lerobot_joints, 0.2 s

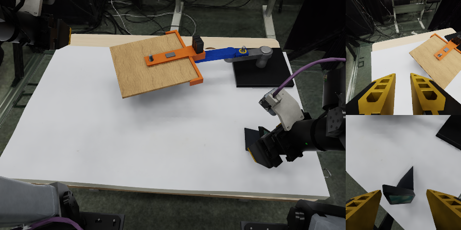R joints -8 51 30 -46 -26 -42, 198 -184 83, 41 39 -82, 65 -76 -4, 82. L joints 21 76 67 -37 26 25, 363 287 226, 73 -20 -66, -26 -97 1, 23. Camera -85 -3 556, 58 6 -81, 6 -100 -3
{"right_j1.pos": -7.9, "right_j2.pos": 50.8, "right_j3.pos": 29.9, "right_j4.pos": -46.1, "right_j5.pos": -26.4, "right_j6.pos": -42.3, "right_grip.pos": 88, "left_j1.pos": 20.5, "left_j2.pos": 76.4, "left_j3.pos": 66.6, "left_j4.pos": -37.3, "left_j5.pos": 26.1, "left_j6.pos": 24.7, "left_grip.pos": 25}

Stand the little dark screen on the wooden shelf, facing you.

{"right_j1.pos": -7.7, "right_j2.pos": 55.2, "right_j3.pos": 29.3, "right_j4.pos": -46.1, "right_j5.pos": -27.2, "right_j6.pos": -41.4, "right_grip.pos": 89, "left_j1.pos": 20.5, "left_j2.pos": 76.4, "left_j3.pos": 66.6, "left_j4.pos": -37.3, "left_j5.pos": 26.1, "left_j6.pos": 24.7, "left_grip.pos": 26}
